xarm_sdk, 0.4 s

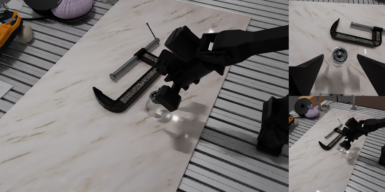R 321 39 119, 61 4 -79, 7 -100 0, 85. Camera 84 564 737, 33 -58 -74, -89 -46 -4
arm.set_servo_cartesian([321.3, 39.4, 119.5, 179.7, -38.0, 4.1])
arm.set_gripper_position(844)

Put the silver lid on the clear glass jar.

arm.set_servo_cartesian([314.9, 38.8, 134.4, 179.7, -38.1, 4.1])
arm.set_gripper_position(850)
